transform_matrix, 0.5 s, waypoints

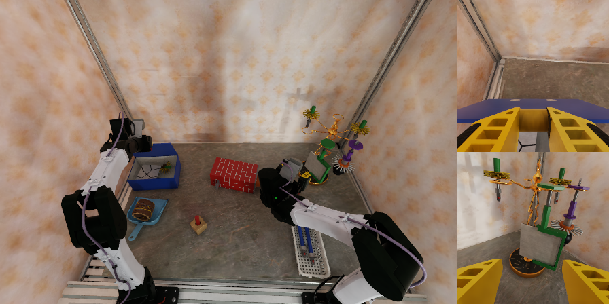R 375 -211 246, 73 -69 -5, -68 -73 10, 57. L 520 417 241, 80 8 -59, 10 -100 0, 24. Camera -86 24 823, 69 3 -72, 4 -100 -1
right matrix: 0.105 -0.680 0.726 0.375 0.037 -0.727 -0.686 -0.211 0.994 0.098 -0.051 0.246; gripper: 0.057
left matrix: 0.591 0.099 0.800 0.520 0.058 -0.995 0.080 0.417 0.804 0.000 -0.594 0.241; gripper: 0.024

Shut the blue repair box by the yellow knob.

right gripper: 0.058
left matrix: 0.726 0.090 0.681 0.437 0.064 -0.996 0.063 0.410 0.684 -0.002 -0.729 0.149; gripper: 0.019
